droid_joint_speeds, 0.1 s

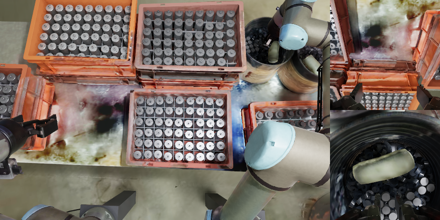R joints 74 -50 63 -103 -90 -76, 764 -380 135, 0 1 -100, -88 48 0, 25. L joints 73 -127 113 -104 -81 -15, 375 372 414, 49 2 -87, -2 100 1, 88. Camera 268 11 1013, 22 3 -97, 2 -100 -2

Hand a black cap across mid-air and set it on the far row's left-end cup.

[0.00, 0.04, 0.06, -0.10, 0.00, 0.00, 0.71, 0.00, 0.00, 0.00, 0.00, 0.00, 0.00, 0.00]
